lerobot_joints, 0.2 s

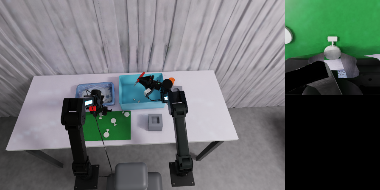R joints 4 151 92 78 -66 -74, 545 -43 205, 30 94 14, 8 12 -99, 26. L joints -3 125 71 -26 0 6, 403 230 16, 18 -3 -98, 15 99 0, 35. Camera -165 -30 1096, 55 -3 -83, -3 -100 1
{"right_j1.pos": 4.1, "right_j2.pos": 151.3, "right_j3.pos": 91.7, "right_j4.pos": 78.1, "right_j5.pos": -65.7, "right_j6.pos": -74.4, "right_grip.pos": 31, "left_j1.pos": -3.3, "left_j2.pos": 125.1, "left_j3.pos": 70.7, "left_j4.pos": -26.0, "left_j5.pos": -0.2, "left_j6.pos": 6.2, "left_grip.pos": 42}

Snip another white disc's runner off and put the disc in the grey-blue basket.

{"right_j1.pos": 4.1, "right_j2.pos": 151.3, "right_j3.pos": 91.7, "right_j4.pos": 78.1, "right_j5.pos": -65.7, "right_j6.pos": -74.4, "right_grip.pos": 30, "left_j1.pos": -3.3, "left_j2.pos": 125.2, "left_j3.pos": 70.7, "left_j4.pos": -26.0, "left_j5.pos": -0.2, "left_j6.pos": 6.2, "left_grip.pos": 0}
